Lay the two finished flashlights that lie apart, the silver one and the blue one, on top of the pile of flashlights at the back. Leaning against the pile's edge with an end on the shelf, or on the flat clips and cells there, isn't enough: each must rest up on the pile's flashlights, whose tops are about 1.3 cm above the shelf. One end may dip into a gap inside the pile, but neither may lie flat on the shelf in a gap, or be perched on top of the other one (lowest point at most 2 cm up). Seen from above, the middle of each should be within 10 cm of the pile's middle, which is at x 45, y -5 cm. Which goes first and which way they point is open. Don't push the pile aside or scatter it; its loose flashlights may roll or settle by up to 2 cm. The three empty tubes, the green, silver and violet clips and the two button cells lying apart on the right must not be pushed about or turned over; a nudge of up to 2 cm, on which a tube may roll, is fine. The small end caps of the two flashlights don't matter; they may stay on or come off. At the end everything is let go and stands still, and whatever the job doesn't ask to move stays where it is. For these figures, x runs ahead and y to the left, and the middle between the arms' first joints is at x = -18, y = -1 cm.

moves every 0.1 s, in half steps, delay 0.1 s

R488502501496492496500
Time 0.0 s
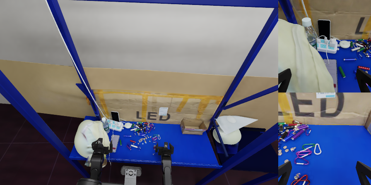C546 R555798381505535593600498496099e561796261 L439762370507539592600500493099e419796269

R474502502492484495500
R460500505487476491494
R450496507487470487494
R443488512489468487490
R441488512487468489494
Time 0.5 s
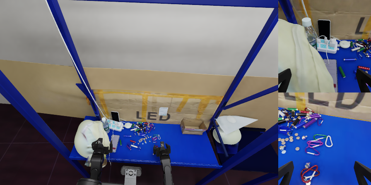C546 R546802381491548587598491516091e565795264 L439762370507539592600500493099e419796269

R441490510487468489490
R443490512487468487494
R443496510485468487490
R443498510485468489494
R445504510485468489490
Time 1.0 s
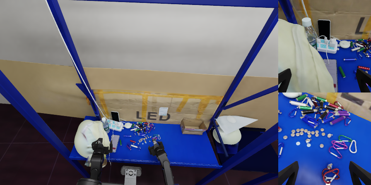C546 R531801381473562574589486544074e571793276 L439762370507539592600500493099e419796269

R449508510483468487494
R449510510483470487490
R449508512485470487494
R446510508483468487490
R445512510481470487494
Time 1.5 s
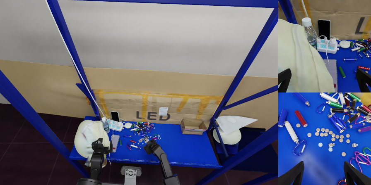C546 R518804381463576554571486569059e573790290 L439762370507539592600500493099e419796269

R445510512481470489490
R443512510481470489494
R436512508481470489490
R432512509481468489494
R438516508483470489490e488462583
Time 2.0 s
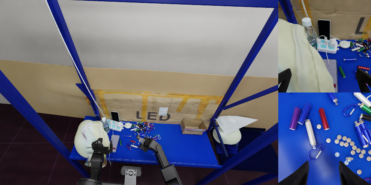C546 R506807381462587530548491587042e571785306 L439762370507539592600500493099e419796269

R449516510485474491494e493458577
R468516506487480491500
R476516506489486493494
R472514504492488495494
R468508502492488497500e497468544
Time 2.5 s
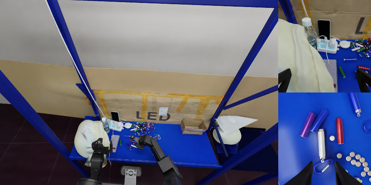C546 R498811382464592515533497594029e569778319 L439762370507539592600500493099e419796269

R476504504494492498500e507464542
R497508508500494494500
R511516507
R512522503
R508520503e515484511
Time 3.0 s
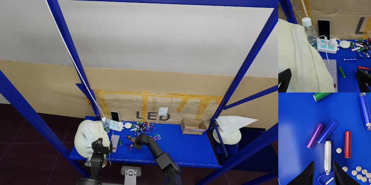C546 R492812382462592511529500596029e568774324 L439762370507539592600500493099e419796269

R508516503e519482513
R514508505
R509498507
R505496508
R504498506
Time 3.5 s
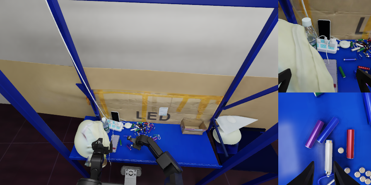C546 R493814381464593511528500596029e569773325 L439762370507539592600500493099e419796269

R504498506
R506498506
R506500504
hold
hold
hold
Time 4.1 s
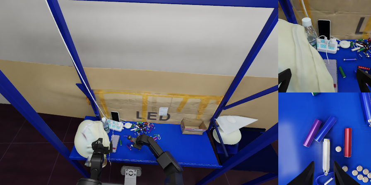C546 R494814382464593511529500596029e570773326 L439762370507539592600500493099e419796269

hold
R500512502
R500520506500502500500
R502520504
R500518502
R496516500
R496520500502502498500
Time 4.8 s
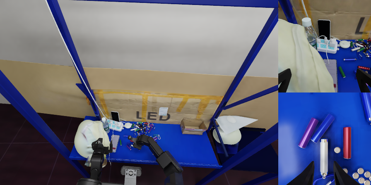C546 R495817383464593511530500595029e569773326 L439762370507539592600500493099e419796269

R496518498
R494520494e500498502
R495522492e500496504
R497516492
R504504502
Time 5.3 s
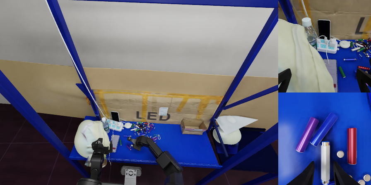C546 R493821383464593512530500595029e569772326 L439762370507539592600500493099e419796269

R504502502
hold
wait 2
R502500502500500500478
R502500502500500500478
R502500502500500500488
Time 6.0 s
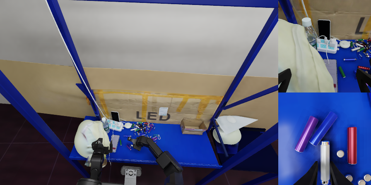C546 R494821383464593512531500595013e569772326 L439762370507539592600500493099e419796269

R500500500500500500494
R500500500500500500494
R500500500500500500494
R500490500
R500478500
R498454500
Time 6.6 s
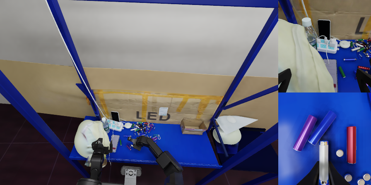C546 R495821383466593511531500595013e570772327 L439762370507539592600500493099e419796269

R494434500
R488444505504498506490
R488468503504498506490
R492492497
R492494495
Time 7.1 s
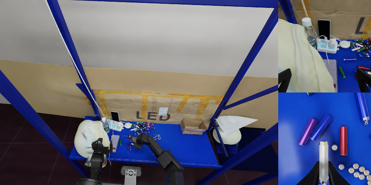C546 R495813384466593512531499595013e571771327 L439762370507539592600500493099e419796269

R492494495
R492494495
R494496496
R496498496
hold
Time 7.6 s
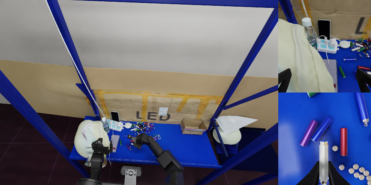C546 R494812383465593512531499595013e571771327 L439762370507539592600500493099e419796269

hold
hold
hold
R501496520500506500490
R503494540500514500490
R508492564500520500490
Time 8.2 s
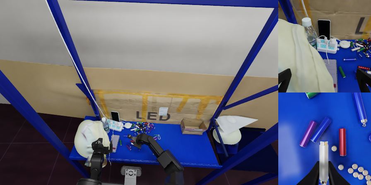C546 R496812387465593513536500593013e570769329 L439762370507539592600500493099e419796269

R510488582502520498490
R505486580502518498490e477464546
R505492580500520498490
R511500577500520496490
R507504572498518496490
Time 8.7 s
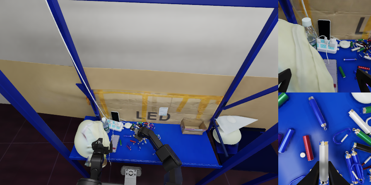C546 R498810405467592520552500586013e565763336 L439762370507539592600500493099e419796269

R507508570500518496490
R509510570500518498490
R510510557498516498490
R509510547498512496490
R506506530500508496490
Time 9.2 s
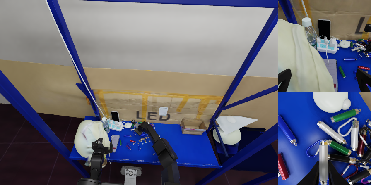C546 R499812417469592523561500579013e560758342 L439762370507539592600500493099e419796269

R504510522500508496490
R499514518500506498490
R499516518500506496490
R501510518500506496490
R499508516500506496490
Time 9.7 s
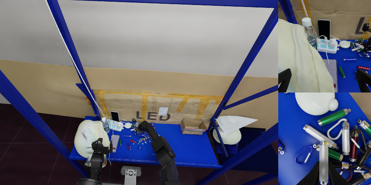C546 R500815421471592525566501575013e556756345 L439762370507539592600500493099e419796269

R499504512
R496506506
R496508506
R498510504
R498506504
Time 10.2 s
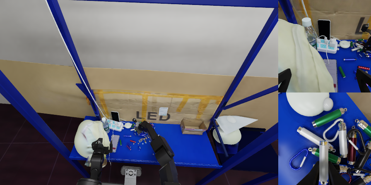C546 R501817422472593525568501573013e555755345 L439762370507539592600500493099e419796269

R496500504
R494496504
R494496504
R494496504
R496496504
R496498502
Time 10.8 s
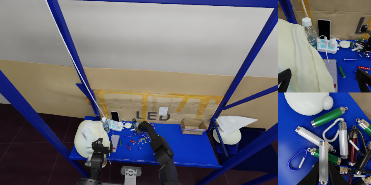C546 R500817422472593525568500574013e554755346 L439762370507539592600500493099e419796269

hold
hold
hold
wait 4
R500500500500500500524
R500500500500500500524
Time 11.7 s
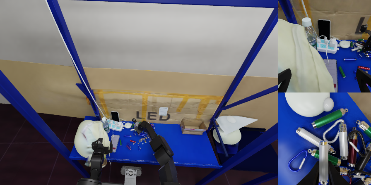C546 R500817422473593525567500574016e553754346 L439762370507539592600500493099e419796269

R500500500500500502520
hold
hold
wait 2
R502486500
R502472500
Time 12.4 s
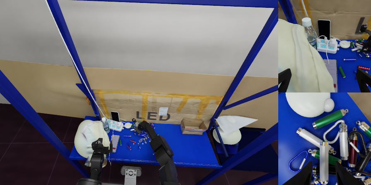C546 R500817422473593525567500574035e553754346 L439762370507539592600500493099e419796269

R490462497502490502500
R479456493506480502500
R475464488508472499500
R467470480508466499500
R458482473506466498500
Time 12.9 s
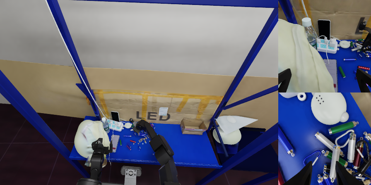C546 R493810418469593521552498585035e554753347 L439762370507539592600500493099e419796269

R454486471508466497500
R450492469508464497500
R448494470508462497500
R444496470506464498500
R450500473506470498500
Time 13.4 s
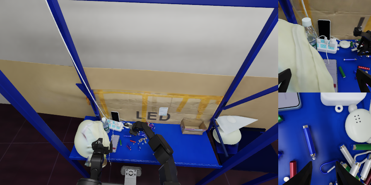C546 R482809411464592516523492597035e551751348 L439762370507539592600500493099e419796269

R467506480504478498500
R481512485502482496500
R485512489502486496500
R485510491502488498500
R487508491502490498500
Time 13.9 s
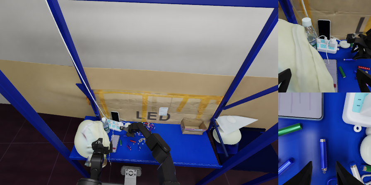C546 R476811407462592512507490599035e547749350 L439762370507539592600500493099e419796269

R496512498
R498512502
R500514502
R500516500
R500512500
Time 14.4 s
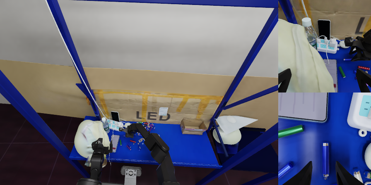C546 R475814407463592512506489599035e545748350 L439762370507539592600500493099e419796269

R500506500
hold
hold
hold
hold
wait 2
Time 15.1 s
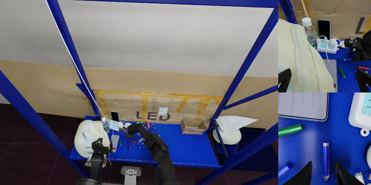C546 R475814407463592512505489599035e544747351 L439762370507539592600500493099e419796269

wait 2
R502510504
R503518508500498500500
R504518506
R504516504
R504516504
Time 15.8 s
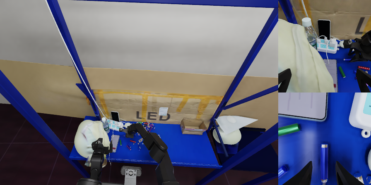C546 R475817408463592512504489599035e541746351 L439762370507539592600500493099e419796269

R502518502498498500500
R502514502
R504514504
R504514504
R504512500
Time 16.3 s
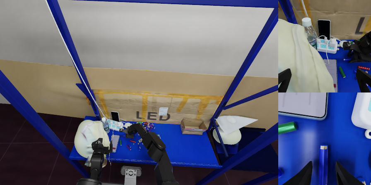C546 R475821408462592511503490599036e538744352 L439762370507539592600500493099e419796269

R504504500
hold
hold
R500500500500500500471
R500502500500500500471
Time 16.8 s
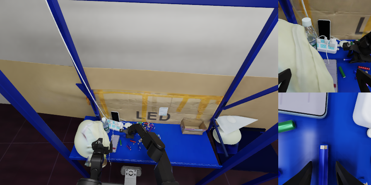C546 R475821408463592511503490599024e537744352 L439762370507539592600500493099e419796269

R502500500500500500483
R502502500500500500494
R500500500500500502494
R502502500500502500494
R502490500
R500480498
R492456497
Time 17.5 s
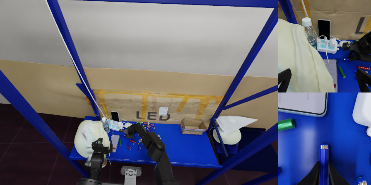C546 R475819408464593511503489599013e538744352 L439762370507539592600500493099e419796269

R500442500
R500458502
R498482500
R498498496
hold
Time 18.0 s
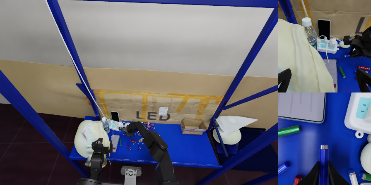C546 R475812408464593511503489599013e542745352 L439762370507539592600500493099e419796269

hold
hold
hold
R504502498
R502504498
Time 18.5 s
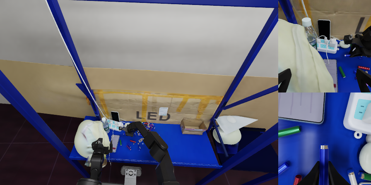C546 R475811409463592511503489599013e542745352 L439762370507539592600500493099e419796269

R500504498
R500504498
R500504498
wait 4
R519496507500502500490
R537494511500504500490
R566492522500510500490
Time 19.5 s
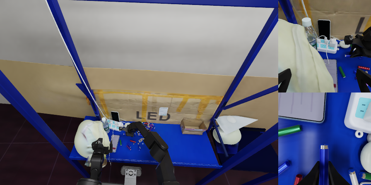C546 R479812409463592511505490599013e546745352 L439762370507539592600500493099e419796269

R580490527500512500490
R572488523502508502490
R566488524502508502490
R566486526502508502490
R564486526502508500490
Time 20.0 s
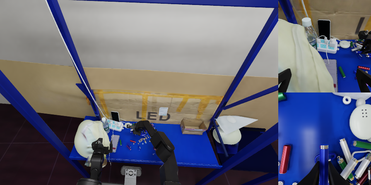C546 R494812413464592513512490599013e555745351 L439762370507539592600500493099e419796269

R572488529502510500490
R574484533502510500490
R579484537502510498490
R581492539504512498490
R576498533504512496490
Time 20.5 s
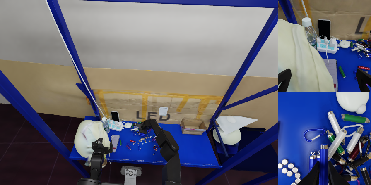C546 R509811418463591516519491598013e562742351 L439762370507539592600500493099e419796269

R568502525502510496490
R558500524502506496490
R540492521502504496490
R531496520502506494490
R525502516
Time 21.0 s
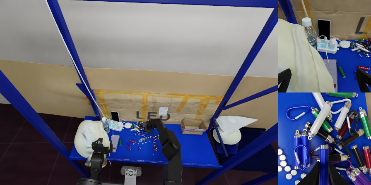C546 R518813421464592517523491597013e563740351 L439762370507539592600500493099e419796269

R525506512502504496490
R523502512
R515498515
R515502513
R507502512
